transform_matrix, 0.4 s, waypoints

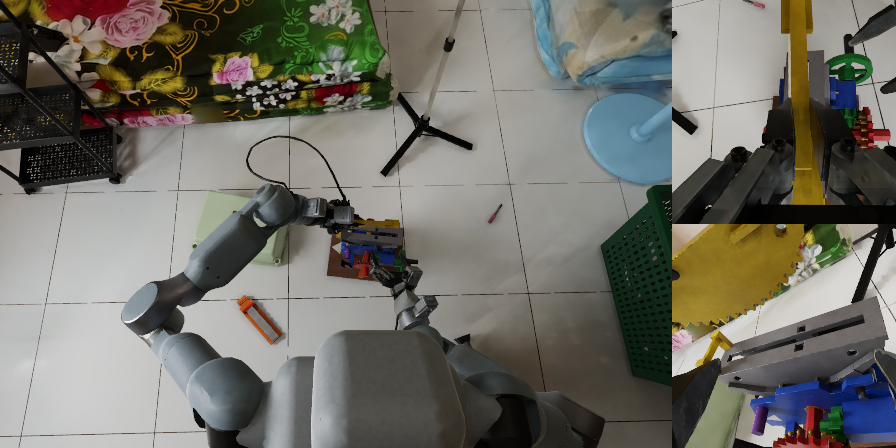R 400 -95 265, 91 26 -32, 8 -88 -47, 100. L 462 -22 344, 10 -73 -68, -98 4 -19, 11. Camera 59 51 1515, 32 0 -95, 0 -100 0
right matrix: 0.406 0.079 0.911 0.400 -0.403 -0.879 0.256 -0.095 0.820 -0.471 -0.325 0.265; gripper: 0.100
left matrix: -0.166 -0.981 0.095 0.462 -0.682 0.045 -0.730 -0.022 0.713 -0.187 -0.676 0.344; gripper: 0.011

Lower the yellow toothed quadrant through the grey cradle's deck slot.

right matrix: 0.406 0.079 0.911 0.400 -0.403 -0.879 0.256 -0.095 0.820 -0.471 -0.324 0.265; gripper: 0.101
left matrix: -0.225 -0.972 0.068 0.459 -0.701 0.113 -0.704 -0.032 0.677 -0.206 -0.707 0.299; gripper: 0.000
